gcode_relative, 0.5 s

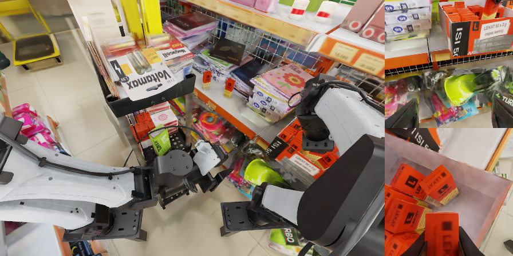R 147 -429 148, -11 -64 -76, -89 40 -21, 20. L 122 -119 130, 43 -87 -25, -90 -44 -1, 65. Camera -83 -7 546, 62 -6 -78, -5 -100 3

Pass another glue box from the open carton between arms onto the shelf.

T1 G91 G1 X4.3 Y4.3 Z33.0 A-1.9 B4.2 C20.7 S15.2
T2 G91 G1 X0.0 Y0.0 Z0.0 A0.0 B0.0 C0.0 S66.0
